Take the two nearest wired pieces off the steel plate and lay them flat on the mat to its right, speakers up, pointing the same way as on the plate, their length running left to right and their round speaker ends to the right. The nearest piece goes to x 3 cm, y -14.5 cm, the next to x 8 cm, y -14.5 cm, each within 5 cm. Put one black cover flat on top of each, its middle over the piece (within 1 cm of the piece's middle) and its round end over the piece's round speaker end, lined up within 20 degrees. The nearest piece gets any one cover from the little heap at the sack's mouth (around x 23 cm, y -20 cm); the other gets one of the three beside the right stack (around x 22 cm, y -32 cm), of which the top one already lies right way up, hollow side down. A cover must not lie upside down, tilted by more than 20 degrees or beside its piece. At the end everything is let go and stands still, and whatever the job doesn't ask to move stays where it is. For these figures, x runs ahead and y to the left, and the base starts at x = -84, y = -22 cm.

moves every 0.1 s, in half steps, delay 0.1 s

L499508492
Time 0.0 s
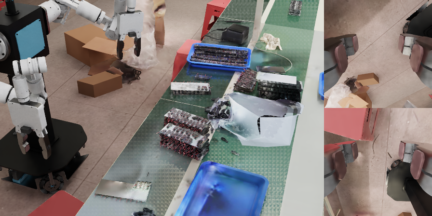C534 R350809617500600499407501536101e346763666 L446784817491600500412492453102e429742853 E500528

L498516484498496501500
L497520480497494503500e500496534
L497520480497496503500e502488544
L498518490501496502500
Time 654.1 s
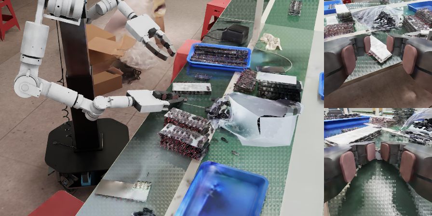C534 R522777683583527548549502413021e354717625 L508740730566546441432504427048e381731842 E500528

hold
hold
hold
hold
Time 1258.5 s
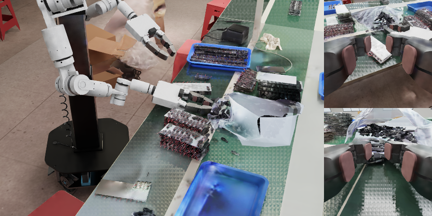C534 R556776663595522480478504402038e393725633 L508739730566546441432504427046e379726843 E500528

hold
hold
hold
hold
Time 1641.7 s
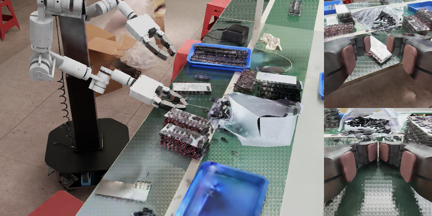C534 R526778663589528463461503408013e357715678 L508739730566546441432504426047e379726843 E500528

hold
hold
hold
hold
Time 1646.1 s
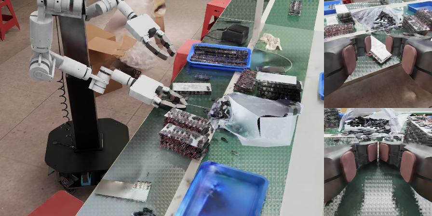C534 R526778663589528463461503408013e357715678 L508739730566546441432504426046e379726843 E500528

hold
hold
hold
hold
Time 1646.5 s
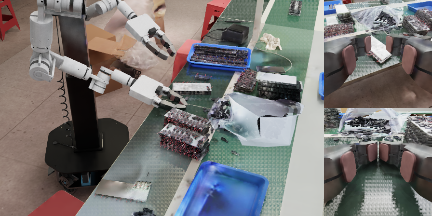C534 R526778663589528463461503408013e357715678 L508739730566546441432504426046e379726843 E500528

hold
hold
hold
hold
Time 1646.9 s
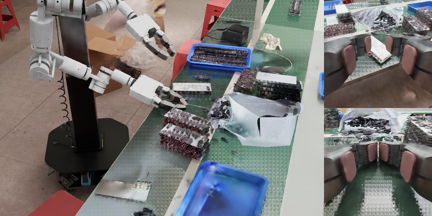C534 R526778663589528463461503408013e357715678 L508739730566546441432504426046e379726843 E500528

hold
hold
hold
hold
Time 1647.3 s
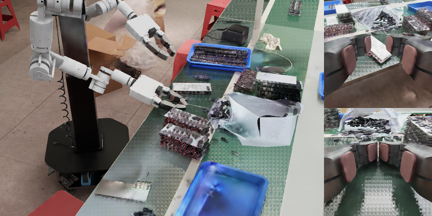C534 R526778663589528463461503408013e357715678 L508739730566546441432504426046e379726843 E500528

hold
hold
hold
hold
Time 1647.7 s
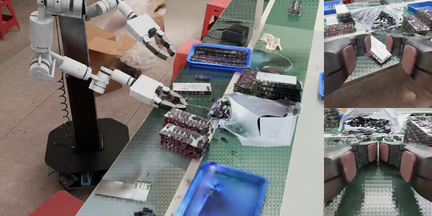C534 R526778663589528463461503408013e357715678 L508739730566546441432504426047e379726843 E500528

hold
hold
hold
hold
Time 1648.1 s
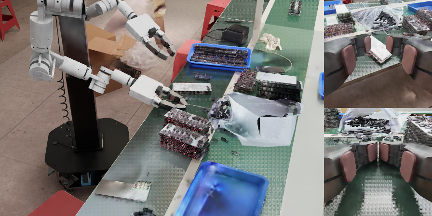C534 R526778663589528463461503408013e357715678 L508739730566546441432504426047e379726843 E500528

hold
hold
hold
hold
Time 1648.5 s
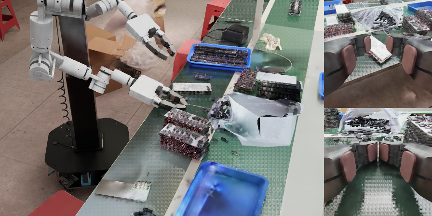C534 R526778663589528463461503408013e357715678 L508739730566546441432504426047e379726843 E500528

R504500499
R510500497
R511498495
R511498495
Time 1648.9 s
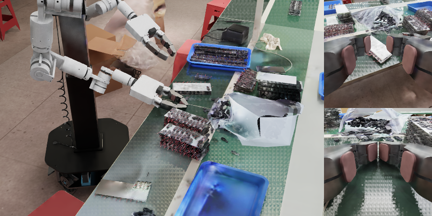C534 R527778663589528463461503408013e358715677 L508739730566546441432504426047e379726843 E500528

R509500495e512510485
R506500497e510510483
R508498499
R508498499
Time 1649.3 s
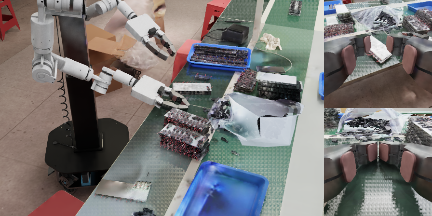C534 R529778662589528463461503408013e360716676 L508739730566546441432504426048e379726843 E500528

R506500497
R504500499
R504498499
R504498497e508508483
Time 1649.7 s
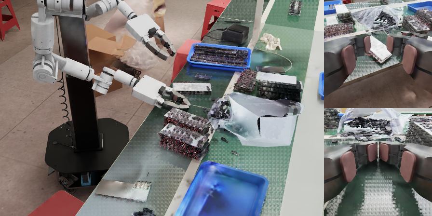C534 R530778662589528463461503408013e360717675 L508739730566546441432504426048e379726843 E500528

R504500497e510510481
R506498499
R506498501
R506500499
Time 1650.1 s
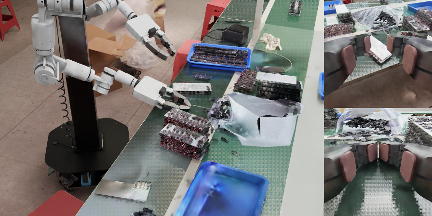C534 R531778661589528463460503408013e362718673 L508739730566546441432504426048e379726843 E500528

R504500499
R504500499
R504498499e510506487
R504498499e510508485
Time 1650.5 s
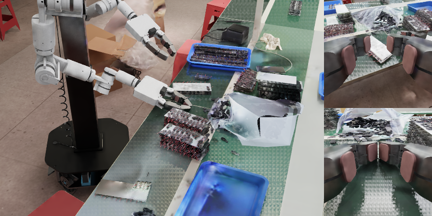C534 R532778661589528463460503408013e362718673 L508739730566546441432504426048e379726843 E500528

R504498501
hold
hold
hold
